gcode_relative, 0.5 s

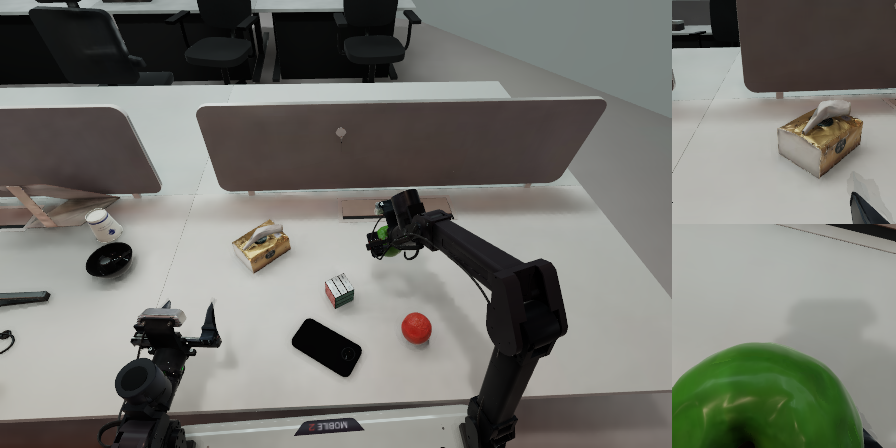R 445 -179 118, 52 14 -84, 25 -97 -1, 79. L 248 285 173, 100 -8 -5, -8 -100 -2, 88. Camera -111 -1 820, 67 -4 -74, -6 -100 1

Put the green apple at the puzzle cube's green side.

T1 G91 G1 X-48.0 Y30.2 Z2.2 A0.2 B0.0 C3.2 S68.5
